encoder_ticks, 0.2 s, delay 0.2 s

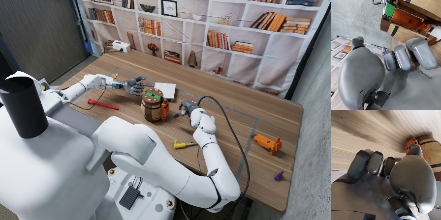R joints -51 -63 -28 -115 -11 -7 19, 503 -141 85, -6 39 -92, -100 0 6, 59, tips -68 -129 233, -66 -202 232, -28 -136 138, -7 -141 132, 7 -152 120. L joints 36 26 13 -67 -38 35 -50, 566 86 164, -17 -88 45, 35 -48 -80, 61, tips -73 131 222, -73 206 222, -32 148 125, -15 158 120, 5 162 111. Camera -231 -439 965, 60 31 -73, 46 -89 0
1469,1328,1728,745,1922,1965,2265,59,-68,-129,233,-66,-202,232,-28,-136,138,-7,-141,132,7,-152,120,2460,2339,2196,1282,1620,2441,1479,61,-73,131,222,-73,206,222,-32,148,125,-15,158,120,5,162,111

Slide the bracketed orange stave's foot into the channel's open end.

1511,1286,1727,724,1882,1871,2353,66,-69,-128,233,-67,-204,232,-28,-136,138,-7,-141,132,7,-152,120,2460,2339,2196,1282,1620,2441,1479,64,-73,131,222,-73,205,222,-32,148,126,-15,158,120,5,162,111
